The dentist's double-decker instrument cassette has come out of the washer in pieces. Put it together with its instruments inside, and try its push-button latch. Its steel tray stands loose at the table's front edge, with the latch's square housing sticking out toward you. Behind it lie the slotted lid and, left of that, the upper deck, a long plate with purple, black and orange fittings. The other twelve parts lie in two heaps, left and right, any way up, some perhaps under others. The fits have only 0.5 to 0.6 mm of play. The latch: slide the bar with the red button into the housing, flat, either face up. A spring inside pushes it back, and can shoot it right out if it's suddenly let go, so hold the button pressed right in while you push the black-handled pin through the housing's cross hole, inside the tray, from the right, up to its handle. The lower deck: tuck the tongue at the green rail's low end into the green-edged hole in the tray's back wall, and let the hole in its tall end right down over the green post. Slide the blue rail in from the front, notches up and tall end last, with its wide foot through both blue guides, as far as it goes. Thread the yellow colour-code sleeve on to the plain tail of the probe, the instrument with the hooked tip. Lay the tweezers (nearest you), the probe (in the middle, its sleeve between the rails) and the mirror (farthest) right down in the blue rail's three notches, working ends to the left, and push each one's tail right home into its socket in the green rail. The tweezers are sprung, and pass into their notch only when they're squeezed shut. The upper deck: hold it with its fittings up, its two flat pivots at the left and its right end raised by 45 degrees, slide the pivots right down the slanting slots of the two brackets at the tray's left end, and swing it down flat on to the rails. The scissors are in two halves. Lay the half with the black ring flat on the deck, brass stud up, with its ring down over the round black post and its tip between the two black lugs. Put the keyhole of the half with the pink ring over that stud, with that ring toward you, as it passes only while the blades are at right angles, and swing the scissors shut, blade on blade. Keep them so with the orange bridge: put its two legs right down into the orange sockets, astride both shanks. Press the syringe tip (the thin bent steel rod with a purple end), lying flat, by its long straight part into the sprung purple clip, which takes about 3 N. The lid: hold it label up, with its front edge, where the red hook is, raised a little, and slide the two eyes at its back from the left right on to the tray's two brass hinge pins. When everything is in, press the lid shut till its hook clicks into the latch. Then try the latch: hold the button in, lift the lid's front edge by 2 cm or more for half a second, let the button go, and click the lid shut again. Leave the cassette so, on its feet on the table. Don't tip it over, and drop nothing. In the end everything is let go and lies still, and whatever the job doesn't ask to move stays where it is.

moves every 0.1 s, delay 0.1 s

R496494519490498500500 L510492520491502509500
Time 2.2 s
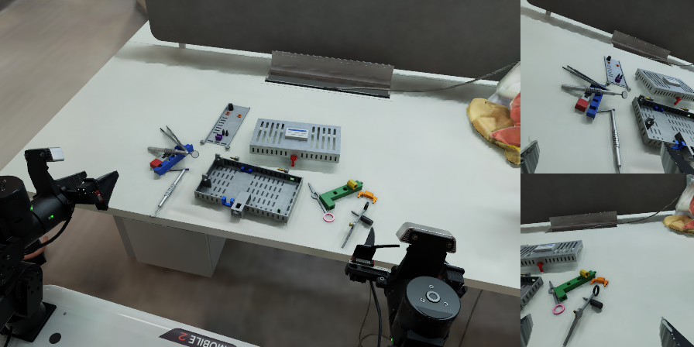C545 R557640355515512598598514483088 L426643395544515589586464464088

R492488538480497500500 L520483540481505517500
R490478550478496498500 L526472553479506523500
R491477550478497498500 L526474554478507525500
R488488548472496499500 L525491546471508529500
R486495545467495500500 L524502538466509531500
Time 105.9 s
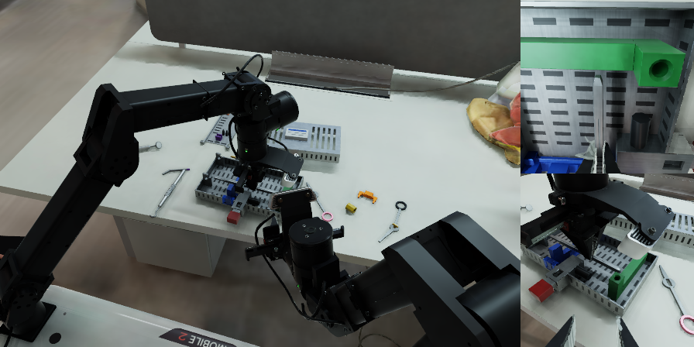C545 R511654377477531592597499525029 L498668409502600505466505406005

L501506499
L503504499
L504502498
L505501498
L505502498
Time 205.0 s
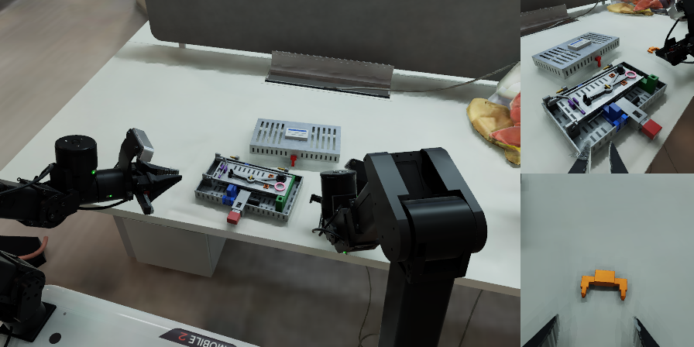C545 R554669400541553574588498453050 L463646398585526546548501412013

R504494501503503500500
R504495500503502499500
R504496500502502499500
R504496500502502499500
R502497501
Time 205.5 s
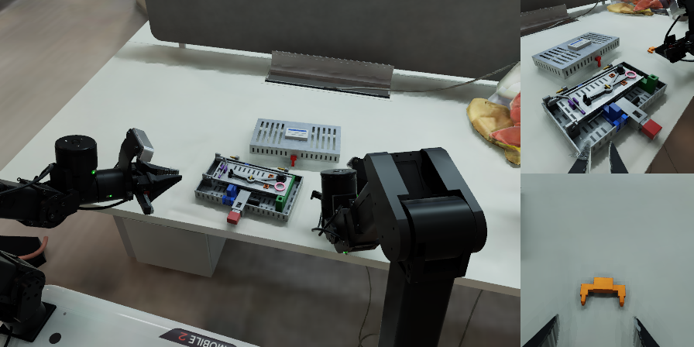C545 R555668401542551575587500451050 L463646398585526546548501412013

R501497501
hold
hold
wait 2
R504504506
R508507512
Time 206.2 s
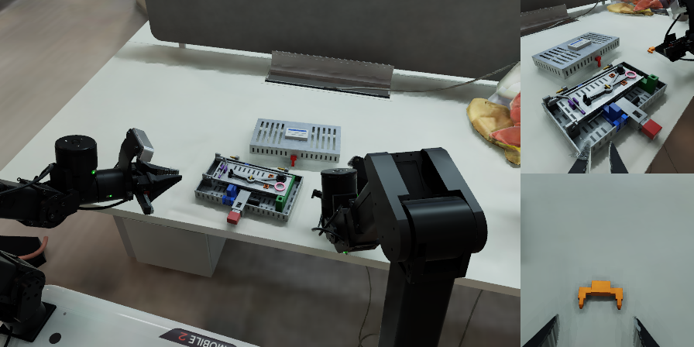C545 R556668401543550575587500450050 L463646398585526546548501412013

R508510513
R504508509
R501507508
R501507507
R502508507
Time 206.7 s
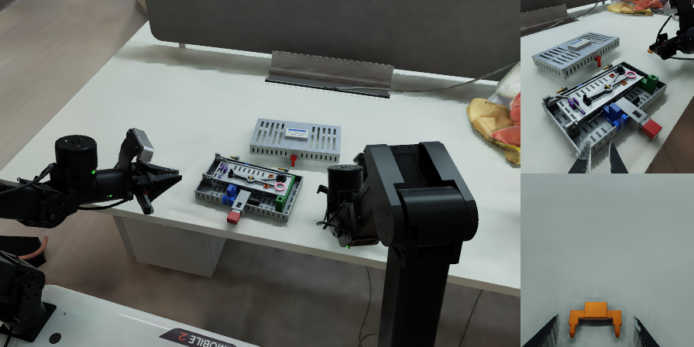C545 R559670406544550575586501449050 L463646398585526546548501412013

R502507506
R500506505
R500506505
R500506505
R500505503
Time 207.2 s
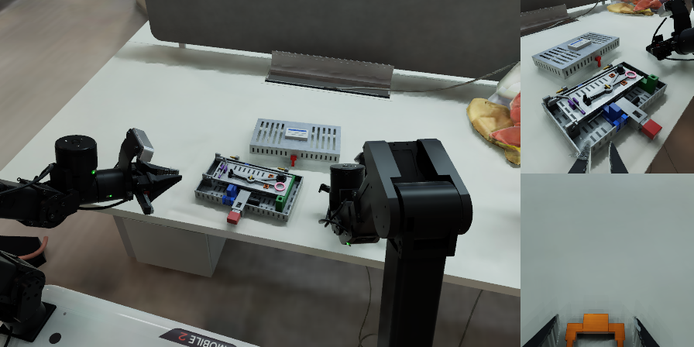C545 R560672408544550575586500449050 L463646398585526546548501412013

R499504501
R498504501
R498504501
R498503501499498500460
R498502500499498500460
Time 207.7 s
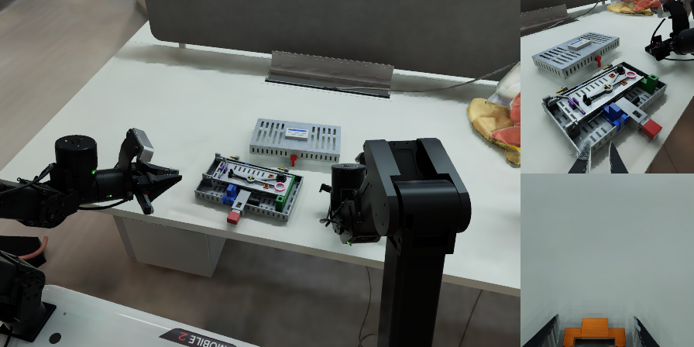C545 R561672409544550575586500449045 L463646398585526546548501412013

R499501500500499500461
R500501500500500500461
R500501499500500500461
hold
hold
